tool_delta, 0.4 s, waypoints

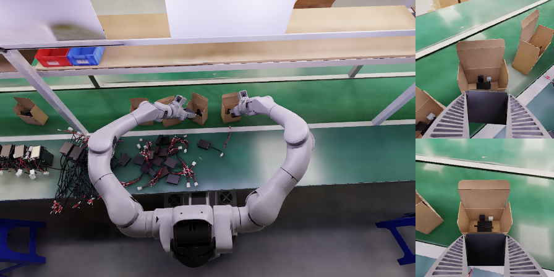R 177 1139 860, -14 83 54, 97 0 24, 69. L -119 1139 847, 38 75 54, 81 1 -59, 69. Camera 1310, 0 87 50, 100 0 0

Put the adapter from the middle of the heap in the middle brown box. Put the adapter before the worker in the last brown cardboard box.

R500500500500500500494 L506498507505502493494
